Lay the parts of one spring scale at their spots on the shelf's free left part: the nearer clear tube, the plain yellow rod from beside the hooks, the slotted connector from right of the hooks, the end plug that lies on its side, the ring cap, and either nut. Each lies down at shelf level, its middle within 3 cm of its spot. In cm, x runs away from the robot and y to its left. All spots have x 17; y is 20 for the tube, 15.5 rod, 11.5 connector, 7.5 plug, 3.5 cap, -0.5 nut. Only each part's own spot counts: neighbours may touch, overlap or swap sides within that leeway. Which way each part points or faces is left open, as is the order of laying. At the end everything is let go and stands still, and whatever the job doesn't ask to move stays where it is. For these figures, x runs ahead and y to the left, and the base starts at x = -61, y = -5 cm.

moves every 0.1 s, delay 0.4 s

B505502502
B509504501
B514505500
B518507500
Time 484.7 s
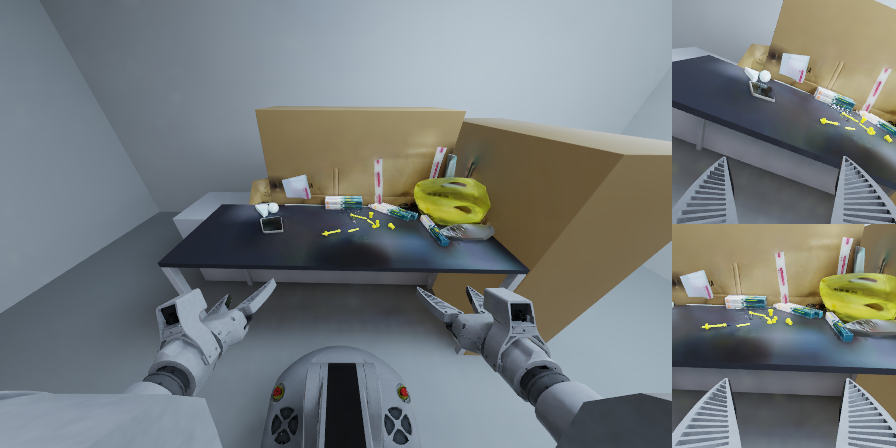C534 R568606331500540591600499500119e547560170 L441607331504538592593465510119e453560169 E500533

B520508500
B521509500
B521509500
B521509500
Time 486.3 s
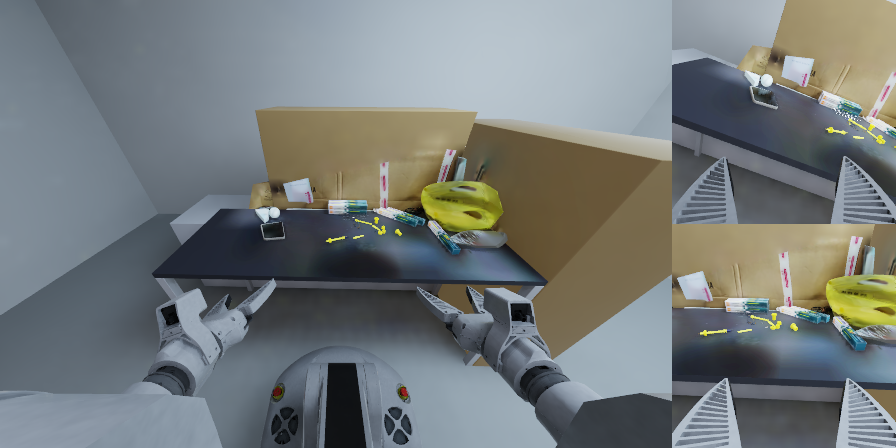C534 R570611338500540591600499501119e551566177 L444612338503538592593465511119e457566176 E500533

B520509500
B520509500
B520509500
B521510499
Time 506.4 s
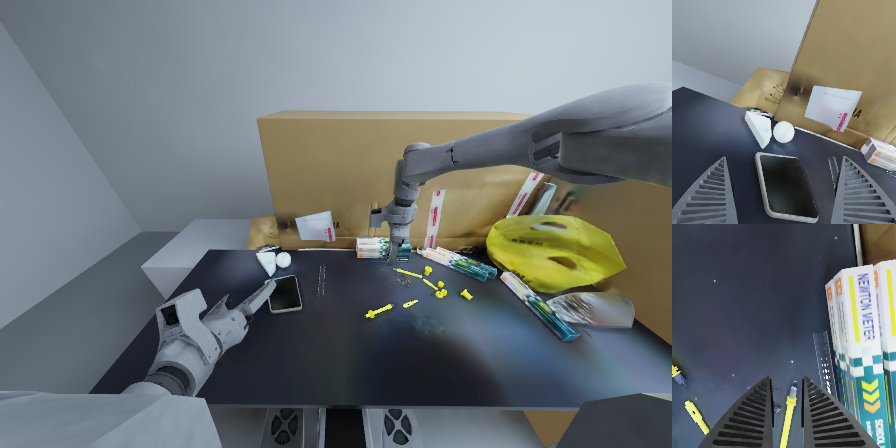C534 R558631387501600501526498596033e596520320 L447607336504538592593465510119e459560174 E500533

R500501497
R499501497
R499501498
R500500499
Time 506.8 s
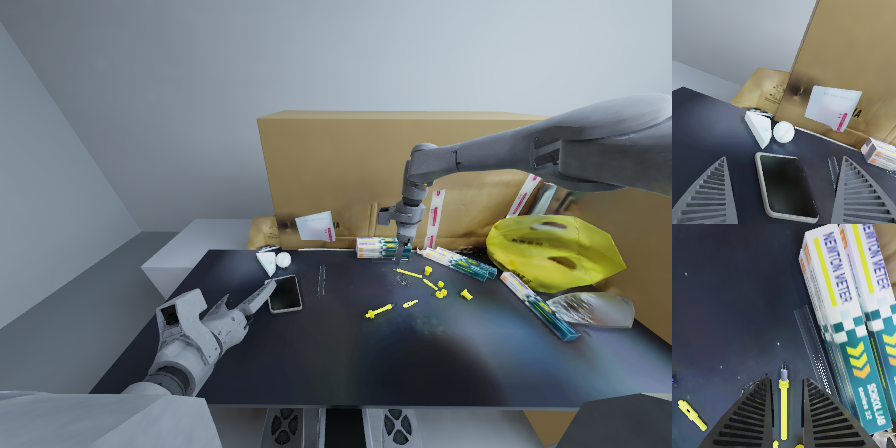C534 R561631388501600501534499594033e596522320 L447607336504538592593465510119e459560174 E500533

hold
hold
hold
hold
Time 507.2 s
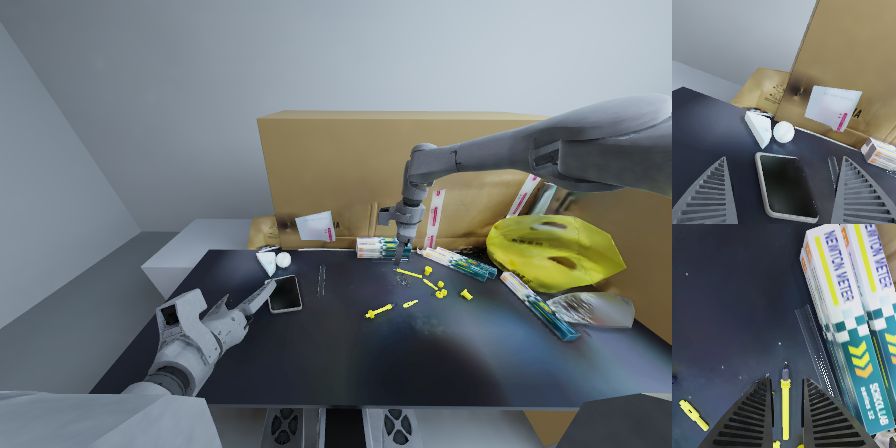C534 R561631388501600500535500594033e596523320 L447607336504538592593465510119e459560174 E500533

R500502500500500500490
R499504500500500500490
R499506500
R499506500
R499506500
R498506500
R498506500
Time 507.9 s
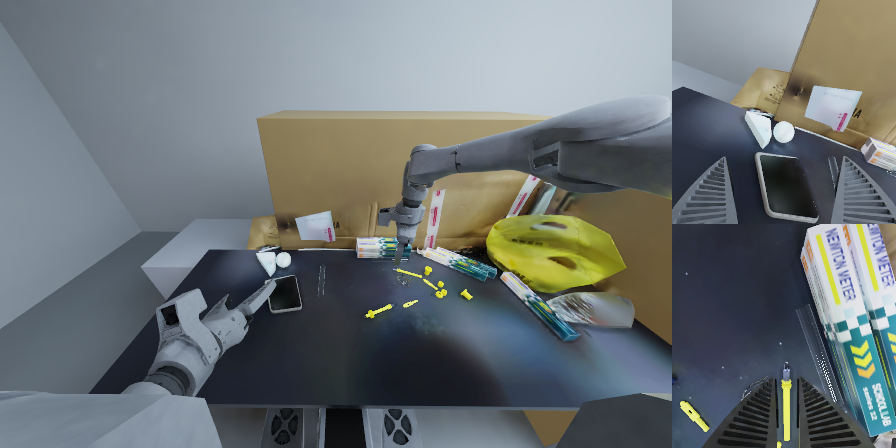C534 R561632388501600500535500594022e596523320 L447607336504538592593465510119e459560174 E500533

R498506501
R498506501
R498504501
R498504501
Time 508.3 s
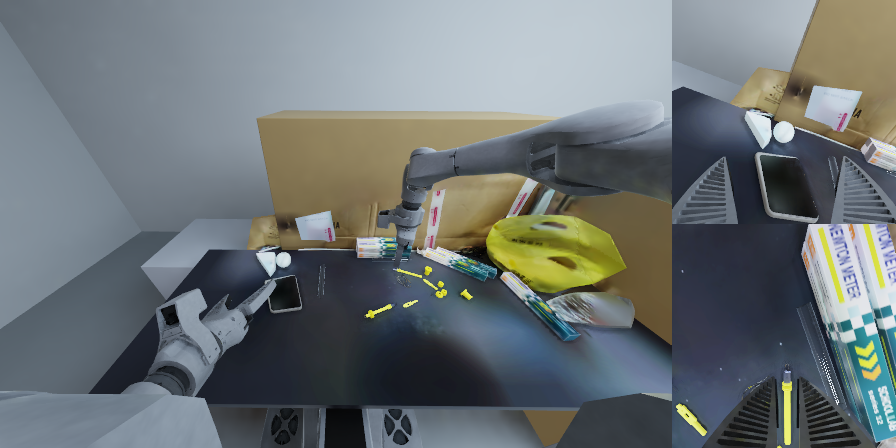C534 R561634387501600500536500593022e596524320 L447607336504538592593465510119e459560174 E500533

R498505501
R498506501
R498504501
R498504501
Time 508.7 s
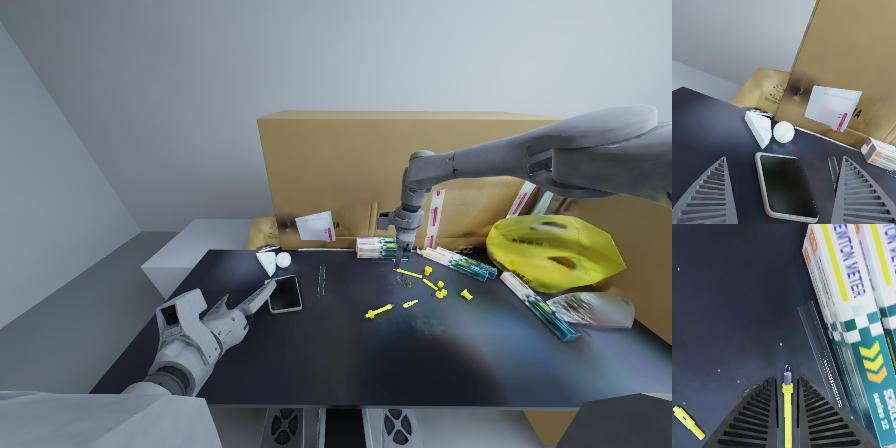C534 R562636387501600500536500593022e596525320 L447607336504538592593465510119e459560174 E500533

R498505502
R497506501
R497504501
R498504501
